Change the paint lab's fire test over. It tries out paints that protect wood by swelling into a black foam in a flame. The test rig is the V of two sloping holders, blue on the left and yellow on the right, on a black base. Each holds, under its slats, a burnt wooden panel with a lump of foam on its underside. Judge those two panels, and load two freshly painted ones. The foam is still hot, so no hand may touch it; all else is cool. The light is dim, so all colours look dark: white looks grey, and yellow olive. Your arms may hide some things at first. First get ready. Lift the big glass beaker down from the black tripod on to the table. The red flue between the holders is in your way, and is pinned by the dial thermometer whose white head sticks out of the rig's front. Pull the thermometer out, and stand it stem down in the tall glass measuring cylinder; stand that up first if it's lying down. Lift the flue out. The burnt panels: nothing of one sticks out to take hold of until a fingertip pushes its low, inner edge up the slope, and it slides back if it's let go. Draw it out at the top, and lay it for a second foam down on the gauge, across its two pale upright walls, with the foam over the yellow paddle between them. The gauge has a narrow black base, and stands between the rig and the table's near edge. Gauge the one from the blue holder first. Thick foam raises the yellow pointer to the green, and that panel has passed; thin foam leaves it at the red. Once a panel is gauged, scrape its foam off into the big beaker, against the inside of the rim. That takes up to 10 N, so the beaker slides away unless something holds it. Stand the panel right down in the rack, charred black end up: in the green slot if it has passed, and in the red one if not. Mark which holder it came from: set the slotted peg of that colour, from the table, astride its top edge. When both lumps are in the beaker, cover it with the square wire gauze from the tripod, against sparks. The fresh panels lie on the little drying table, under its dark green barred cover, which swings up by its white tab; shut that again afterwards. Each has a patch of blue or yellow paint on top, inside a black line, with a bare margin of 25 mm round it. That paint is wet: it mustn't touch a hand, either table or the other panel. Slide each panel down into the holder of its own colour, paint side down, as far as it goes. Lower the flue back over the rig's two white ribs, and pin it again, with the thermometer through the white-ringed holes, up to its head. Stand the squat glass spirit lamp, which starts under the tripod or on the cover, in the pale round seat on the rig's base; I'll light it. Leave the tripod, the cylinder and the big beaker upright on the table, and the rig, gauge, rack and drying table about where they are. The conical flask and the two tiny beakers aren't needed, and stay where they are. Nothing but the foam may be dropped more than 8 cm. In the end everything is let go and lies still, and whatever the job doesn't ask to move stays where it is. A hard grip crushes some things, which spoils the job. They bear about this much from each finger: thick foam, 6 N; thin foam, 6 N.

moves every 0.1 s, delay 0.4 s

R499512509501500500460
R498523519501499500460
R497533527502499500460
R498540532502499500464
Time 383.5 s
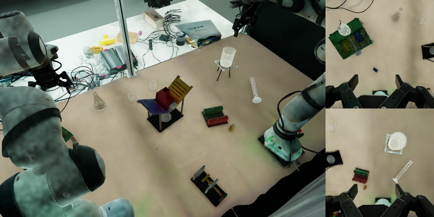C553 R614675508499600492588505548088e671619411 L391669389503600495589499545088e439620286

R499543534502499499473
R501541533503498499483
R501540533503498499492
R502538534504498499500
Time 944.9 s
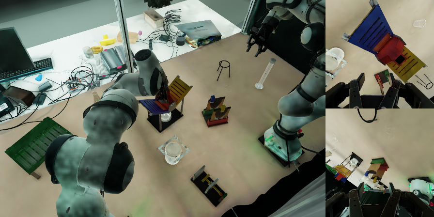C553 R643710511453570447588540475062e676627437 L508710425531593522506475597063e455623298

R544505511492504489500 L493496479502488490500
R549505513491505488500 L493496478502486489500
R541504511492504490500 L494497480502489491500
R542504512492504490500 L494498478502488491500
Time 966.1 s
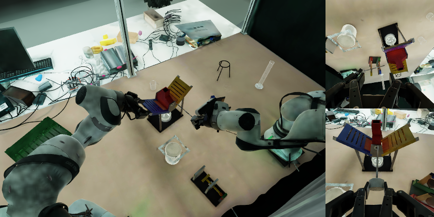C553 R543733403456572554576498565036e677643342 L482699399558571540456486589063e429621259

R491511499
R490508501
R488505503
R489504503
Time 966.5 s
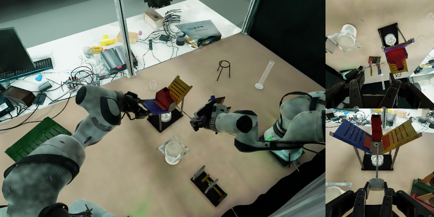C553 R543737403456572554576498565036e674644342 L482699399558571540456486589063e429621259

R489503502
R490503500
R490503499
R491503499
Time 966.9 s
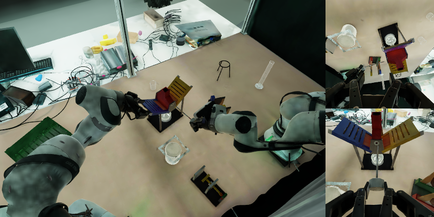C553 R543739404456572554576498565036e673644341 L482699399558571540456486589063e429621259

R491502499
R492502500
R495501500
R497501499
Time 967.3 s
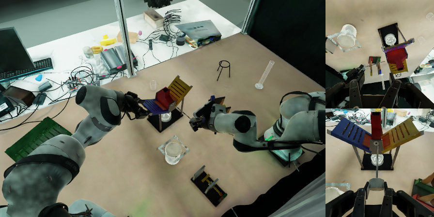C553 R542739404456572554576498565036e672644342 L482699399558571540456486589063e429621259

hold
hold
hold
hold
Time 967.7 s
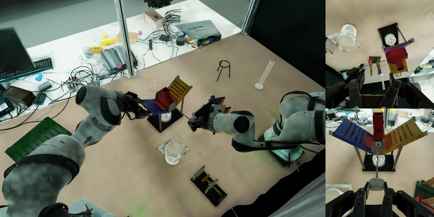C553 R540739404454571553575499566036e670644342 L482699399558571540456486589063e429621259

hold
R501500501501500501490
R500501501502500502490
hold
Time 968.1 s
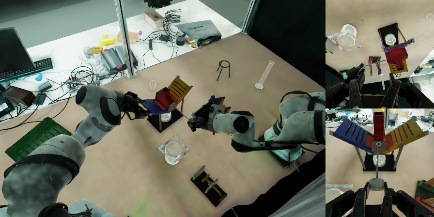C553 R540740404454571553576500566036e670644342 L482699399558571540456486589063e429621259

R501501503
R502500505
R502499507
R500499509
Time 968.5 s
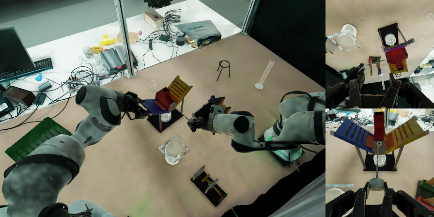C553 R539740403454571553575501566036e670644342 L482699399558571540456486589063e429621259

R498499509
R496499509
R495499508
R494499507
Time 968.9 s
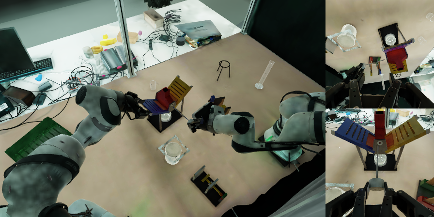C553 R539740403453571553575501566036e670645341 L482699399558571540456486589063e429621259

R493499506
R494498504
R495498502
R496498501
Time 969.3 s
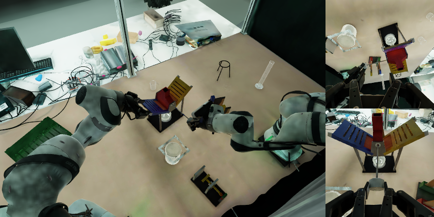C553 R539740406453570554576501565036e668645341 L482699399558571540456486589063e429621259

R497498501
R497498501
R497498501
R497499501
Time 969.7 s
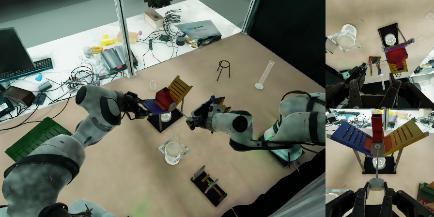C553 R538740407453569554576501565036e667645341 L482699399558571540456486589063e429621259

R498499500
hold
hold
R500500498
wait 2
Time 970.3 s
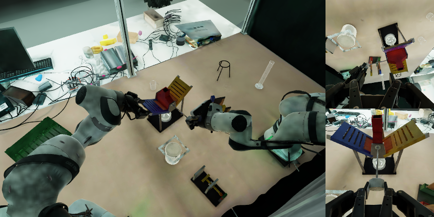C553 R537740408453569554576501565036e666646341 L482699399558571540456486589063e429621259

hold
hold
hold
R496500503
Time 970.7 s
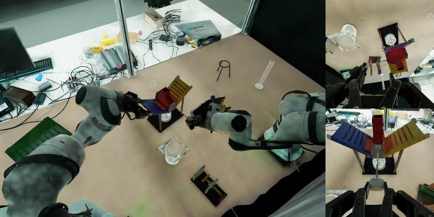C553 R537740407453569554576500565036e666646341 L482699399558571540456486589063e429621259

R493499507
R489499511
R487500513
R487501513
R487502513
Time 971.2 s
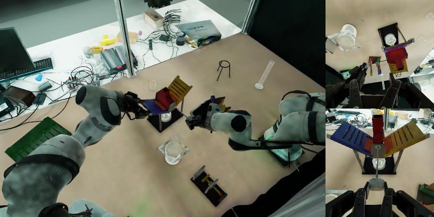C553 R537740408453570555576500565036e666646341 L482699399558571540456486589063e429621259

R487502513
R487502513
R487502513
R487502512
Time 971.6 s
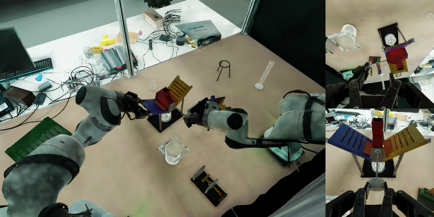C553 R534739412454569556576498565036e662646342 L482699399558571540456486589063e429621259

R487502512
R487503512
R487503512
R487502512
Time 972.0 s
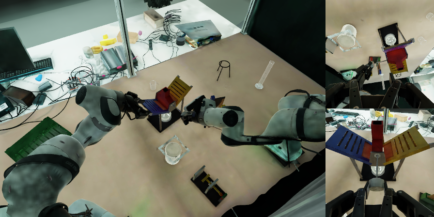C553 R531739416454569556576498565036e657646343 L482699399558571540456486589063e429621259

R490502508497499501490
R491502507497499501490
R492502506497499501490
R493502505497499502490
